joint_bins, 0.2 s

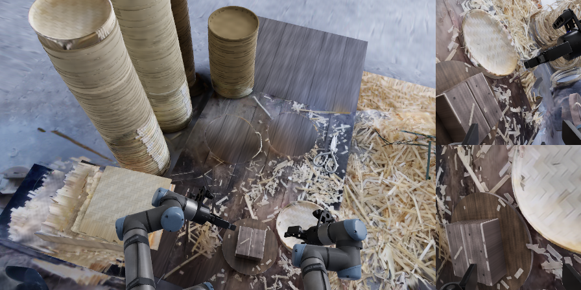R joints -76 -92 -124 -49 122 14, 437 -135 139, -6 53 -84, -1 -85 -53, 88. L joints -53 -75 -128 -106 41 71, 378 114 222, 13 -85 -50, -33 -52 79, 88. Camera -38 14 1502, 50 18 -85, 35 -94 0

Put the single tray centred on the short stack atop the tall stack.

126 120 132 126 91 165 255 128 128 128 128 128 128 255
